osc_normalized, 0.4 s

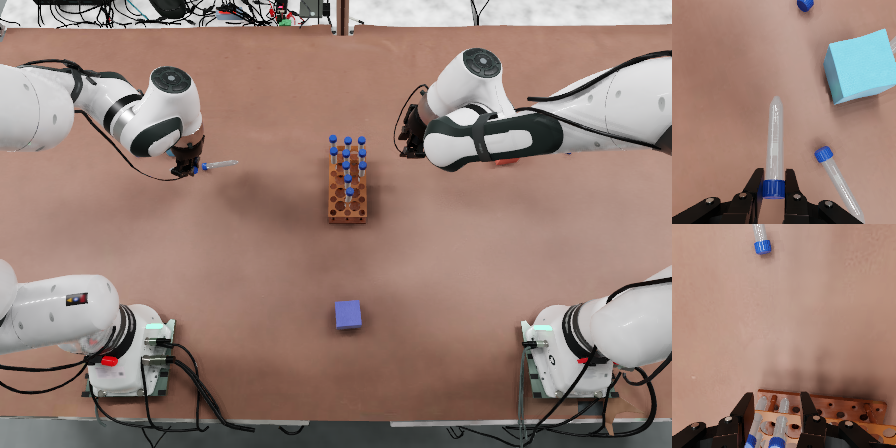R 452 -147 150, 10 22 -97, -99 -4 -11, 42. L 417 411 98, 0 23 -97, 94 -33 -8, 21. Camera -91 18 1045, 35 1 -94, 0 -100 -1

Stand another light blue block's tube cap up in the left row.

[0.058, -0.186, -0.076, -0.229, -0.026, 0.018, 0.06, 0.010, -0.362, 0.079, -0.251, 0.062, 0.097, 1.00]
